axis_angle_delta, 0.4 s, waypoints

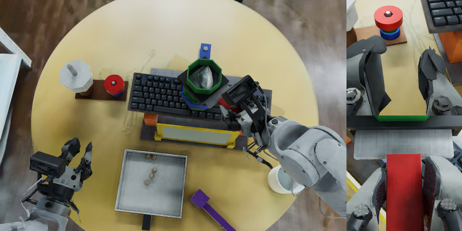R 488 -74 259, 55 61 -57, 74 -67 1, 28. L 335 274 217, 98 -11 -17, -12 -99 0, 23. Camera 221 22 918, 31 5 -95, 16 -99 0

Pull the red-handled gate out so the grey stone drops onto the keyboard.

right position: -5.5 -6.1 -0.1; rotation: -0.55 0.83 0.05 0.1; gripper: 0.0
left position: 0.0 0.0 0.0; rotation: 0.50 0.35 -0.79 0.1; gripper: 2.4
